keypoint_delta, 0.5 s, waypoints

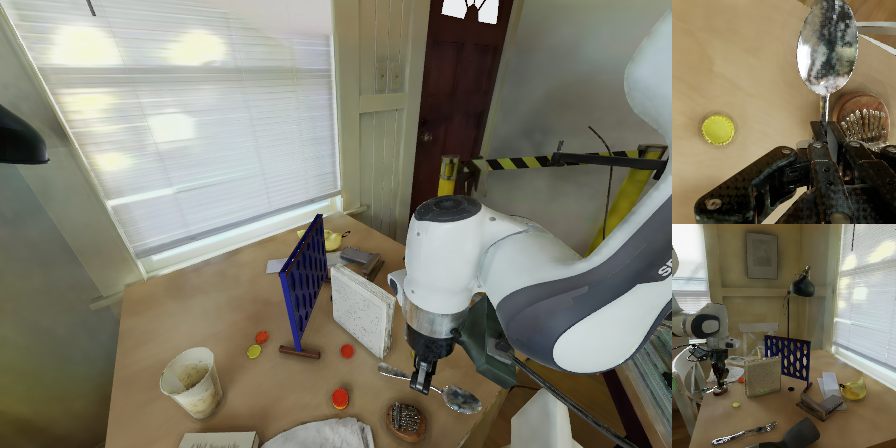R 129 467 256, 2 100 -1, -48 0 -88, 8. Camera 537, -3 47 88, 100 6 0

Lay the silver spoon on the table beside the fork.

R526495533486499499517499508
